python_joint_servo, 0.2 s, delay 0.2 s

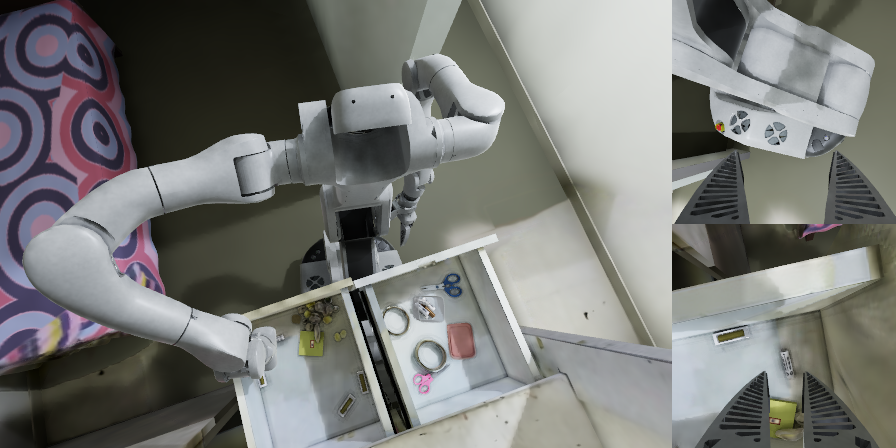R joints 61 -59 -166 -133 -134 44 -35, 120 -305 74, 4 -1 -100, -100 4 -4, 46. L joints 155 -4 -4 -111 72 -6 -22, -214 184 -268, 37 -15 -92, -90 -31 -31, 119. Base. Camera 20 -102 1055, -23 3 -97, 14 99 0
right.servo_j([1.065, -1.024, -2.897, -2.325, -2.347, 0.777, -0.619])
right.gripper.move(0.046)
left.servo_j([2.697, -0.064, -0.065, -1.934, 1.261, -0.113, -0.378])
left.gripper.move(0.119)
base.move(0.000, 0.000, 0.000)

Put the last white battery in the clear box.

right.servo_j([0.967, -1.063, -2.893, -2.308, -2.497, 0.719, -0.643])
right.gripper.move(0.038)
